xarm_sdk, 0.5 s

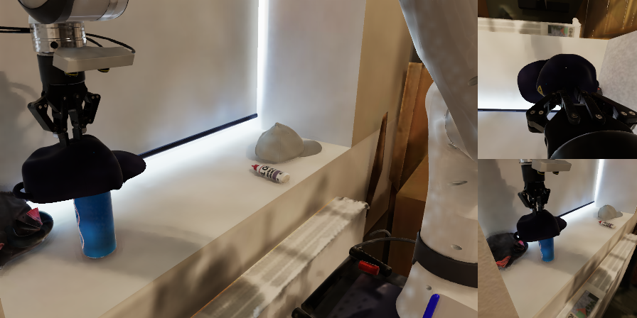R 640 229 248, -1 2 -100, -3 100 2, 24. Camera -60 630 497, 57 -74 -35, -80 -60 0
arm.set_servo_cartesian([640.1, 229.0, 247.5, 178.6, -0.7, -178.1])
arm.set_gripper_position(236)

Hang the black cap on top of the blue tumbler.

arm.set_servo_cartesian([635.5, 223.3, 249.3, 180.0, -0.3, -179.3])
arm.set_gripper_position(4)
